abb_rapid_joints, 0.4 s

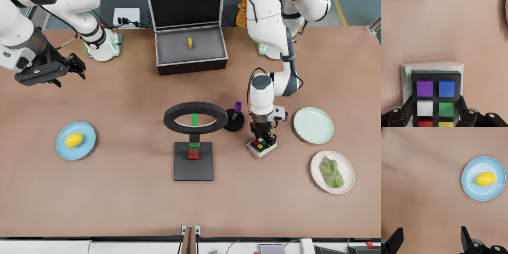R joints 12 -18 2 -125 2 106 -7, 440 -416 365, -1 0 -100, 35 -94 -1, 85. L joints -76 45 49 -129 -23 172 -139, 592 363 44, 44 26 -86, 73 46 51, 67. Camera 820 19 943, -33 -1 -94, 0 100 -1
T_ROB_R: MoveAbsJ [11.7,-18.4,1.9,-125.3,1.6,106.2,-7.3], vmax, fine, tool0;
T_ROB_R: g_MoveTo 84.7;
T_ROB_L: MoveAbsJ [-76.4,44.9,48.9,-128.6,-23.5,172.1,-139.2], vmax, fine, tool0;
T_ROB_L: g_MoveTo 66.7;

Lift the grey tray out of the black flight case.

T_ROB_R: g_MoveTo 84.6;
T_ROB_L: MoveAbsJ [-76.2,45.1,48.7,-128.6,-23.6,172.3,-139.3], vmax, fine, tool0;
T_ROB_L: g_MoveTo 83.8;
